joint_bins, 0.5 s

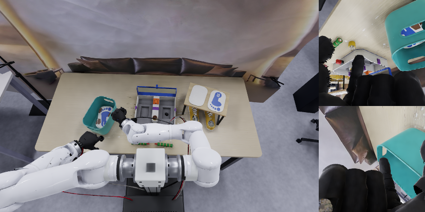R joints -40 -86 -1 -96 -98 20 45, 400 205 201, 48 3 -88, -73 -53 -42, 49, tips -54 -112 199, -33 -172 202, -42 -128 96, -29 -131 86, -8 -124 84. L joints 46 30 11 -126 46 -10 38, 206 332 180, -12 -40 -91, 96 -28 -1, 39, tips -22 127 203, -14 172 189, -28 134 93, -16 135 89, 2 128 78. Camera -147 -24 1279, 49 -2 -87, -2 -100 1

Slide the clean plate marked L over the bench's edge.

125 161 122 98 106 142 144 160 126 131 128 126 125 129 128 128 128 128 128 128 128 128 128 128 128 128 128 128 128 128 101 128 128 128 128 128 128 128 128 128 128 128 128 128 128 128
